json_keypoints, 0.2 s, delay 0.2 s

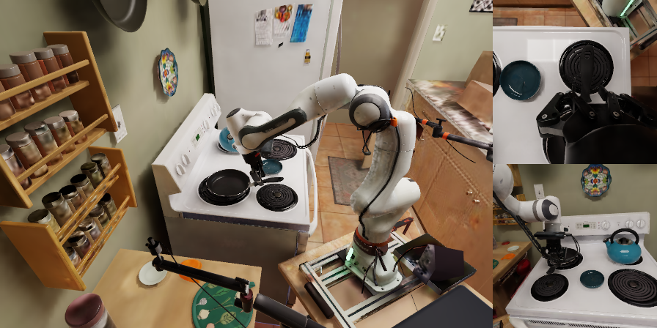R 404 268 81, -21 -30 -93, -83 56 1, 59. Camera -442 732 847, 74 -34 -58, -41 -91 0
{"arm": {"points": [429.4, 304.1, 192.9, 436.6, 246.0, 81.0, 371.6, 290.2, 81.5]}}

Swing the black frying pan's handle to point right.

{"arm": {"points": [428.0, 299.0, 180.8, 435.7, 244.3, 68.0, 374.2, 286.1, 68.1]}}
